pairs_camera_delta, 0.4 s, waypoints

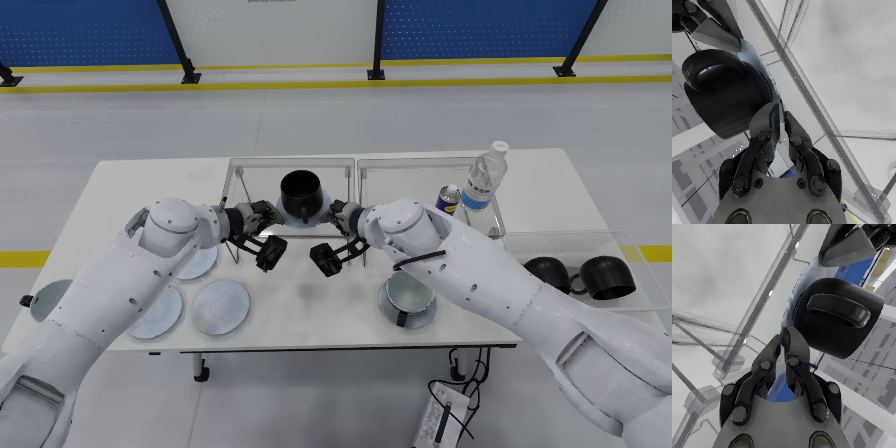R -17 -20 768, -57 -13 81, -52 -72 -47, 5. L -129 -17 769, 62 -11 78, -50 71 50, 6. Camera 780, -2 -57 -82

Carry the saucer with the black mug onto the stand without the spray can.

R: position x=-4 y=+0 z=+4 rotation rx=+0.4 ry=-0.5 rz=-0.1 grip=-5 | L: position x=+1 y=-2 z=+4 rotation rx=+0.5 ry=+0.3 rz=-0.2 grip=-6
